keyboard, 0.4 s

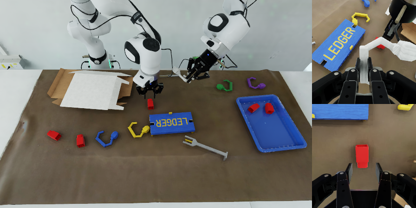R -17 796 615, -2 100 0, -99 -2 -10, 49. L 172 661 619, -63 70 -33, -58 -13 81, 14. Camera 876, 2 82 58, 100 -2 0

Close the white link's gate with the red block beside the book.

R> a2 f21 s1 x1 L> x14
